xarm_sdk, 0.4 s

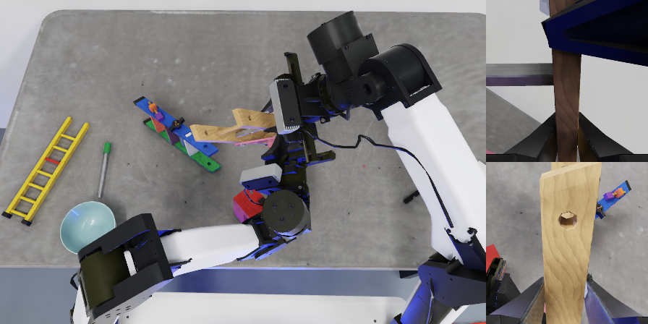R 326 -21 314, 14 60 -78, 93 19 31, 26. L 350 -60 261, 99 3 10, -4 -79 62, 12. Camera 13 15 839, 41 1 -91, 2 -100 0
right.set_servo_cartesian([325.5, -20.8, 314.0, 158.3, -32.5, 113.4])
right.set_gripper_position(248)
left.set_servo_cartesian([349.9, -60.0, 260.7, 80.4, -51.2, 98.9])
left.set_gripper_position(115)

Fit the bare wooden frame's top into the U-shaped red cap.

right.set_servo_cartesian([324.2, -20.6, 313.6, 158.4, -32.4, 113.4])
right.set_gripper_position(0)
left.set_servo_cartesian([350.7, -60.6, 260.7, 80.4, -51.3, 99.4])
left.set_gripper_position(255)
